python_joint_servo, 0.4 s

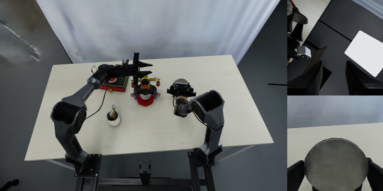R joints 29 110 -31 46 -59 -13, 403 -245 116, 92 -22 -31, -22 -97 3, 81. L joints -20 104 -79 -89 52 -16, 381 -45 310, 27 -93 -27, 54 -9 84, 28. Camera -161 4 934, 53 -2 -85, -5 -100 -1
right.servo_j([0.499, 1.925, -0.543, 0.799, -1.028, -0.233])
right.gripper.move(0.081)
left.servo_j([-0.356, 1.808, -1.374, -1.559, 0.899, -0.272])
left.gripper.move(0.028)

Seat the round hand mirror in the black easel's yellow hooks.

right.servo_j([0.492, 1.926, -0.543, 0.803, -1.030, -0.232])
right.gripper.move(0.069)
left.gripper.move(0.029)
